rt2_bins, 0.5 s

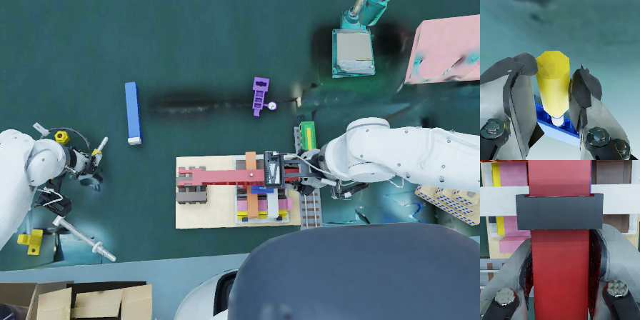R 366 -68 141, 3 51 -86, 100 -6 0, 28. L 460 399 57, 21 -17 -96, 53 84 -3, 18. Camera 170 52 1050, 26 -2 -97, -7 -100 0

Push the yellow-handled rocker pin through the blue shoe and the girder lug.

0 128 128 128 128 128 128 255 106 87 137 106 129 133 255
